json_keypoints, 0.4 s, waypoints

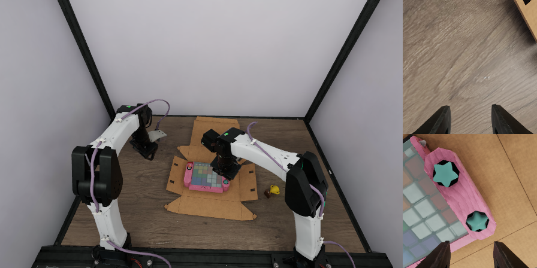R 295 -54 98, 10 -9 -99, -59 -81 2, 31. L 364 270 127, 4 -5 -100, -64 -77 1, 30. Camera -130 48 804, 68 0 -73, 2 -100 1
{"right": {"points": [282.6, -42.5, 216.8, 310.0, -33.0, 97.6, 279.8, -74.6, 98.4]}, "left": {"points": [359.2, 275.1, 246.8, 348.0, 250.4, 127.3, 379.9, 288.7, 126.8]}}

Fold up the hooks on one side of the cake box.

{"right": {"points": [280.2, -44.0, 229.8, 307.7, -34.5, 110.4, 276.5, -76.6, 111.4]}, "left": {"points": [359.1, 275.0, 246.6, 347.7, 250.1, 127.0, 379.9, 288.8, 126.5]}}
